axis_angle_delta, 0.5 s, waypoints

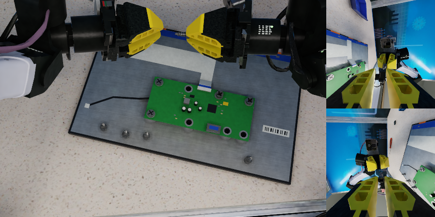R 318 -56 179, 19 97 -14, -3 -14 -99, 13. L 335 6 175, 11 -98 -16, -6 -16 99, 22. Camera -19 31 711, 37 -5 -93, -8 -100 2

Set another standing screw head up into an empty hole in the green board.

right position: -7.0 -6.4 -3.7; rotation: -0.96 0.26 -0.08 38.8; gripper: 0.0
left position: -7.9 2.8 -5.4; rotation: 0.84 -0.47 -0.27 40.2; gripper: 2.2
